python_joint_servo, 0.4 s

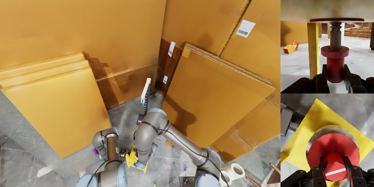R joints -30 -157 -116 2 90 -321, 355 31 286, 0 0 -100, 33 -94 0, 33. L joints -72 -210 -61 -90 26 -181, 354 33 73, -13 -99 0, -99 13 0, 26. Camera -73 52 1576, 70 -1 -72, 0 -100 2
right.servo_j([-0.529, -2.736, -2.018, 0.042, 1.574, -5.595])
right.gripper.move(0.033)
left.servo_j([-1.251, -3.657, -1.068, -1.563, 0.448, -3.158])
left.gripper.move(0.026)

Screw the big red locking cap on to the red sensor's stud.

right.gripper.move(0.000)
left.servo_j([-1.251, -3.645, -1.087, -1.556, 0.448, -3.156])
left.gripper.move(0.000)
